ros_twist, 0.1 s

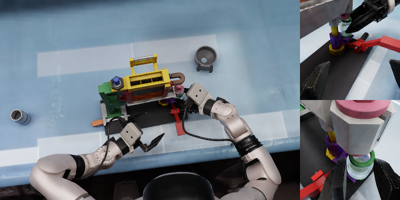R 350 -85 54, 56 66 -50, 77 -64 1, 32. L 258 14 66, 51 -80 -33, -82 -56 9, 81. Camera 86 37 952, 28 -3 -96, -10 -100 0

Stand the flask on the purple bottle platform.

right_twist: {linear: {x: -0.003, y: 0.000, z: 0.002}, angular: {x: 0.00, y: 0.00, z: 0.00}}
right_gripper: {position: 0.000}
left_twist: {linear: {x: 0.000, y: 0.000, z: 0.000}, angular: {x: 0.00, y: 0.00, z: 0.00}}
left_gripper: {position: 0.082}
